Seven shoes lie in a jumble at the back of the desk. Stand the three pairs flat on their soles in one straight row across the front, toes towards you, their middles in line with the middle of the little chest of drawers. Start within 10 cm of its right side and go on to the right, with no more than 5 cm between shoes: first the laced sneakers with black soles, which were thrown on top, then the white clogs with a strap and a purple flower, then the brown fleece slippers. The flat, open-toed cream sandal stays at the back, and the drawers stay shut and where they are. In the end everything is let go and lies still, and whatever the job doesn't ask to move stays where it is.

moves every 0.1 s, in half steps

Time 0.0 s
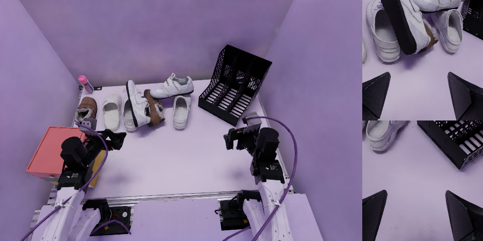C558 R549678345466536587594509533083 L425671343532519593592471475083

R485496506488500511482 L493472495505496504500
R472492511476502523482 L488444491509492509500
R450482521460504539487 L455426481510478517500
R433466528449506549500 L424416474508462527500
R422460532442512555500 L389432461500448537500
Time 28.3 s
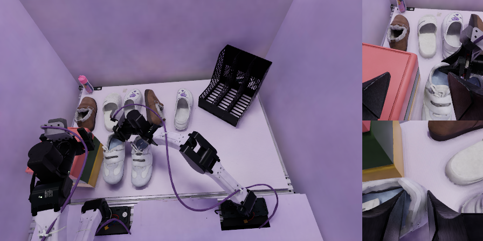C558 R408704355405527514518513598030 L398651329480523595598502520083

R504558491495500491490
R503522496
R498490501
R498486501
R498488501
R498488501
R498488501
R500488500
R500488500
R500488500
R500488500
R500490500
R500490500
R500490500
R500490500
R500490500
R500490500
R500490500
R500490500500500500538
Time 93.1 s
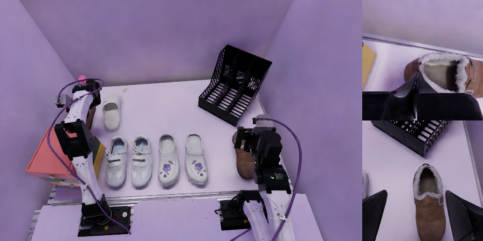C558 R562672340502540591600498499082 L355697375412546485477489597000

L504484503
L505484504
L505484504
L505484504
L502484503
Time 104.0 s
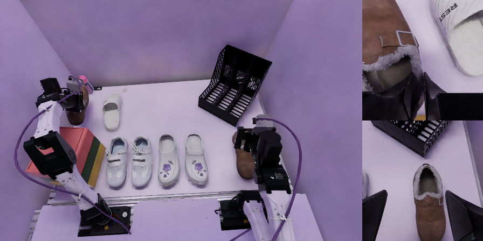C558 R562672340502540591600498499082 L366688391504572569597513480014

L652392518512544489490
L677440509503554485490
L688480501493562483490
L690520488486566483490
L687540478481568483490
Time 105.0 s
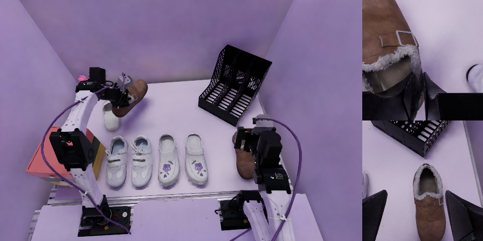C558 R562672340502540591600498499082 L429688392555572542560501420014

L666576460483556489490
L654546451485546490490
L640530447485540490490
L621528446483532491490
L606532448482526492490
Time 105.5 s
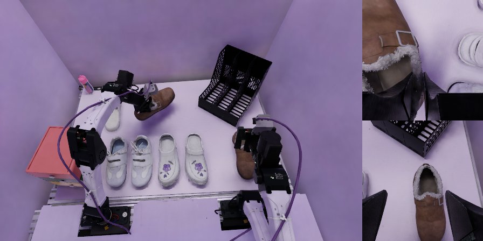C558 R562672340502540591600498499082 L457692385566571525535500407014

L592540447478522494490
L583546447476520495490
L574554452475516496490
L567560456475514496490
L554568465475510496490
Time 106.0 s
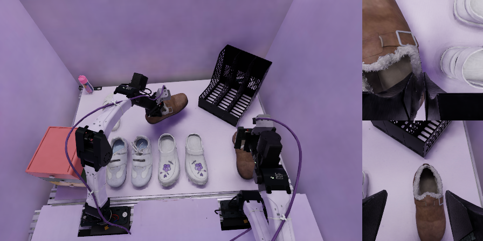C558 R562672340502540591600498499082 L470693379568571516524498403014

L543572474477508497490
L530578483477506497490
L518584492479504496490
L514586492479502496490
L511584491479502496490
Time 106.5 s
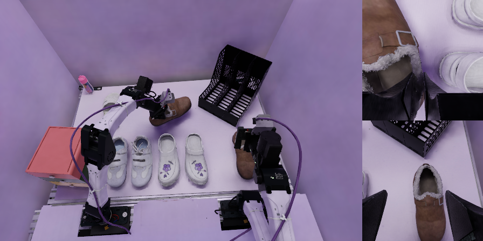C558 R562672340502540591600498499082 L473700379569572513522496403014

L510578490480502497490
L510572492482502496490
L509568491482502496490
L508568489482502496490
L507568487480502497490
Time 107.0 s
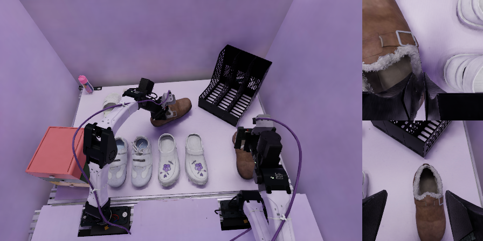C558 R562672340502540591600498499082 L474704381569571513522496403014

L506568485480502497490
L506564483480502497490
L508558482482502496490
L507552480482502496490
L505550481482502496490
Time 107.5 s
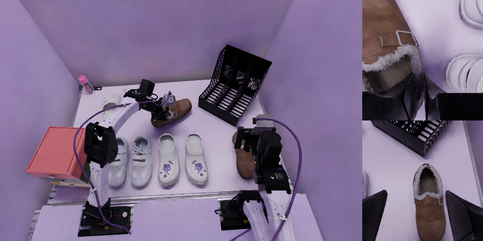C558 R562672340502540591600498499082 L474706381569572513522496403014

L504548479482502496490
L506548478480502497490
L504544479480502497490
L505534484485500497490
L500514488490500499490
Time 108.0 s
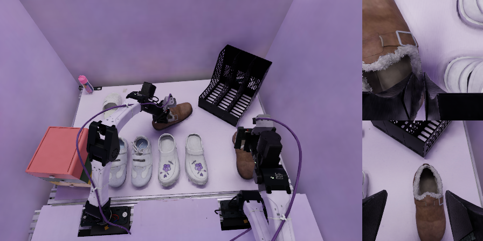C558 R562672340502540591600498499082 L475711380570571509521491403014

L499506489493500499490
L499506489493500499490
L500506488494500501490
L499502494498500501490
L497500499501498502490
R484490509495492498474 L494500501501498502533
R469482518487484498474 L496500500501498502533
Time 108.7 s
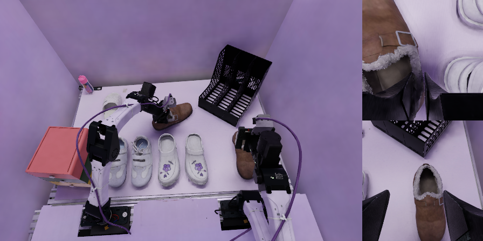C558 R562672340501541591600498499067 L476711380571570508521490403030

R444466531479474496481 L484476500501498502529
R426458539473466497500 L469454501
R411460542469460494500 L455426502503496505500
R408466540468458492500 L442398507506496506500
R400474538467458491500 L421368503509490509511
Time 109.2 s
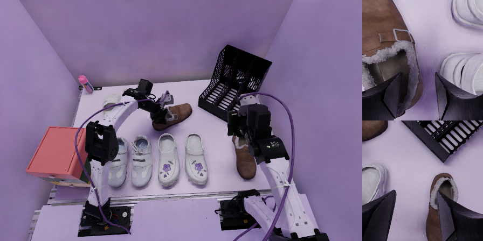C558 R547664351484556581598498521057 L472705381572569507521488403047

R393474534469456490500 L406350488510486510511
R386476534473456488500 L391338465514474513508
R383482533473456488500 L380324450517466514500
R377488530477458488500 L375332437520456516500
R373492527479458487500 L372354430518448520500
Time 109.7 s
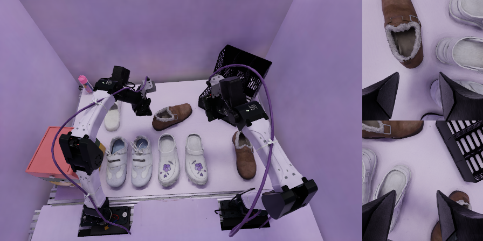C558 R523659362467567566588498547057 L456675375571567524535497406056

R369500525482460487500 L370398423512438521500
R367504524483460486500 L371426425509432520500
R369522523484462488500 L369450429508424518500
R370538522486464487500 L367454439516420516500
R373560518485466485500 L369456445523416512500
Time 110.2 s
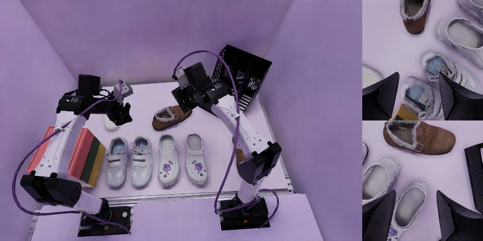C558 R495661370457574552575498566057 L437662357555568548565501424056

R374574520486468487500 L369460449525412509500
R376592521488470486500 L371460453531410506500
R383608517488472486500 L373462456536408503500
R400614514490478490500 L374464455541408500500
R416614513492482490500 L374462455544406496500
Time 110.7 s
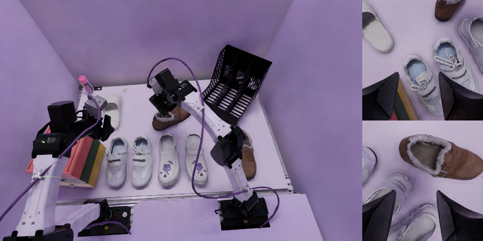C558 R472682376456581539564498577057 L419658341529558576591507460056

R439602513495488496500 L377458456551406492500
R449586519503490501500 L379456455554406490500
R465552515504494503500 L386460456558412488500
R477528508504494503500 L392456457557416487500
R481508504504494503500 L412458478544434492500
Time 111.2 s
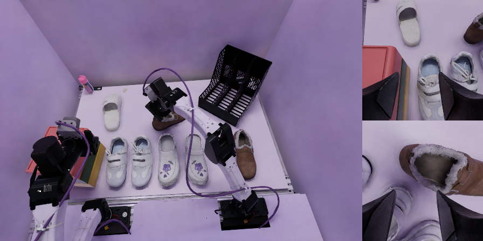C558 R466695379456582537562498579057 L405656329497533594600503502056

R485504497503494501500 L434460496530452497500
R490506494 L449468508519466501500
R491508491 L456476506513472502500
R493508492 L459478505509474504500
R496510493 L461480504510476506500
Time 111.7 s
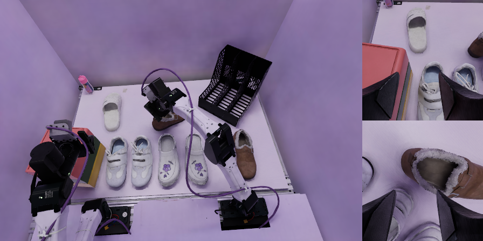C558 R464694379454581537560497580057 L402653329489526596599499512056

R498510497 L463482503507478505500
R502508499 L469486501506482506500
R502508499 L477494499502486503500
R502504499 L485498497501490502500
L492502498
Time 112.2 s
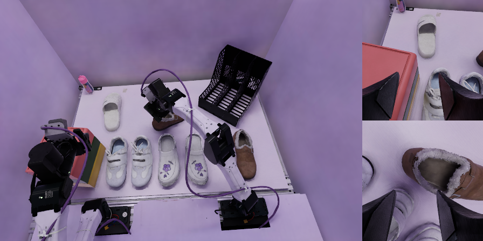C558 R464695378455581536559497580057 L398651329480523595598501520056

hold
hold
L502504499
L504504500
L504502500
L504502500
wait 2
R491524509497502499500
R482548517496504497500
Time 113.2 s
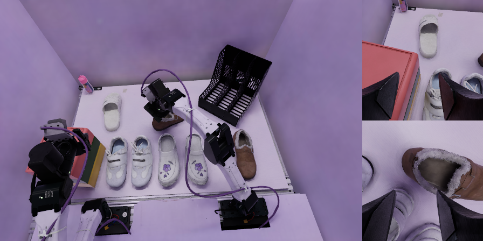C558 R464697379455582536559498580057 L397651329479523595598501522056

R478564522
R477560520
R478540519505502504500
R478524519507502508500
R479520516506502506500
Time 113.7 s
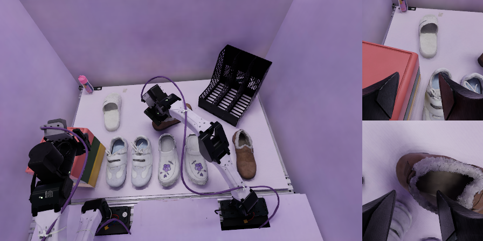C558 R462709381457584533559498580057 L397651329479523595598501522056

R481522515505502504500
R485516511
R488508507
R490498506505502504500
R490496503
